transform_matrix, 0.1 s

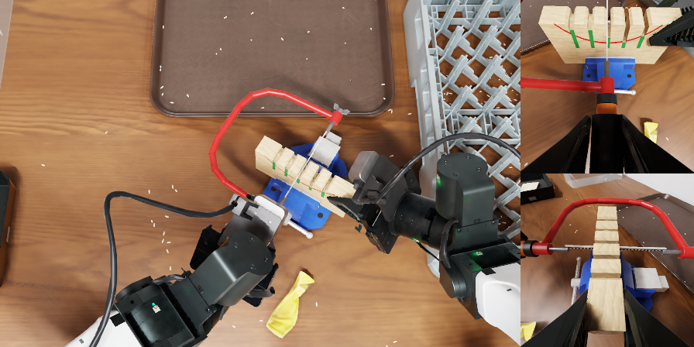R 276 -79 115, 46 75 -47, 86 -52 1, 27. L 213 36 117, 61 -38 -70, -52 -85 1, 24. Camera 27 29 897, 34 1 -94, 0 -100 -1
right matrix: 0.241 0.855 0.459 0.276 0.409 -0.518 0.751 -0.079 0.880 0.007 -0.475 0.115; gripper: 0.027
left matrix: 0.599 -0.523 0.606 0.213 -0.357 -0.852 -0.382 0.036 0.717 0.013 -0.697 0.117; gripper: 0.024

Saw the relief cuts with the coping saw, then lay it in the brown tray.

right matrix: 0.239 0.856 0.458 0.276 0.410 -0.517 0.752 -0.079 0.880 0.008 -0.474 0.115; gripper: 0.000
left matrix: 0.603 -0.523 0.602 0.183 -0.363 -0.852 -0.377 0.053 0.710 0.010 -0.704 0.114; gripper: 0.000
